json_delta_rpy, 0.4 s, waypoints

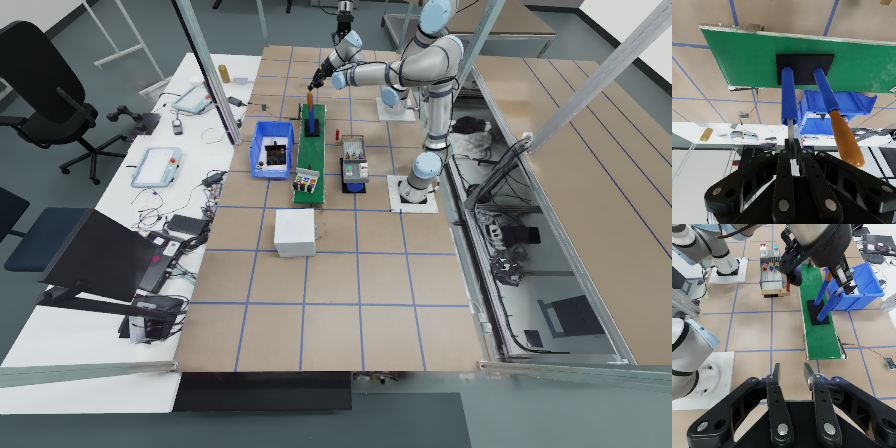R 395 -345 352, 2 47 -88, 100 -3 0, 40. L 567 -104 296, 70 6 -71, -8 100 0, 10. Camera 461 1142 1032, -4 -49 -87, -100 0 5

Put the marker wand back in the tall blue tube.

{"right": {"position": {"x": 0.0, "y": 0.1, "z": 0.0}, "rotation": {"roll": -0.1, "pitch": 0.0, "yaw": 0.0}}, "left": {"position": {"x": 0.3, "y": 0.0, "z": -6.0}, "rotation": {"roll": 0.1, "pitch": 0.2, "yaw": 0.0}, "grip": 0.00}}
